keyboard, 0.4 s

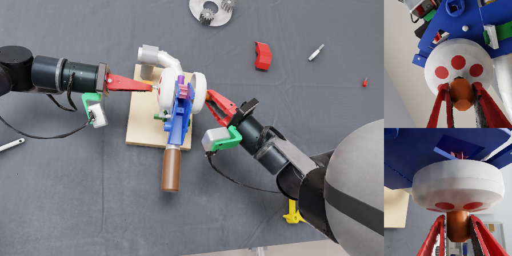R 169 515 256, -65 19 73, 1 -97 26, 20. L 27 519 267, 100 -1 -5, 3 94 34, 19. Camera 700, 22 92 33, 97 -24 0

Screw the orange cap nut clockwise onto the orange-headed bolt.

R> x20 L> d2 s1 k15 j1 x19
